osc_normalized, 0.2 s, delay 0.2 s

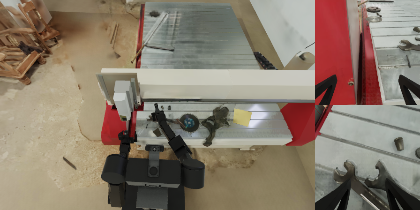R 548 13 82, 58 21 -79, 34 -94 0, 54. L 372 226 79, 94 -1 -35, -1 -100 0, 99. Camera -187 -18 1351, 55 2 -83, 5 -100 1

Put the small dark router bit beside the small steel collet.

[-0.124, 0.079, -0.021, 0.012, -0.008, 0.012, -0.11, 0.000, 0.000, 0.000, 0.000, 0.000, 0.000, -0.98]
